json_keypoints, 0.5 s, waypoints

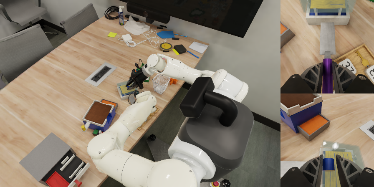R 499 -256 99, 49 51 -70, 81 -57 15, 20. L 380 -171 61, 41 -29 -86, -58 -82 0, 16. Camera 31 322 956, 34 -52 -78, -83 -56 1
{"right": {"points": [439.8, -317.4, 183.6, 482.9, -244.4, 96.4, 515.2, -267.1, 102.5]}, "left": {"points": [330.1, -135.2, 164.6, 369.3, -185.1, 61.2, 390.0, -155.9, 61.1]}}

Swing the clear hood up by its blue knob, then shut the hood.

{"right": {"points": [432.2, -312.9, 171.3, 479.4, -242.2, 84.8, 507.5, -262.4, 90.8]}, "left": {"points": [330.1, -135.1, 164.7, 373.9, -178.6, 61.3, 385.4, -162.2, 61.2]}}
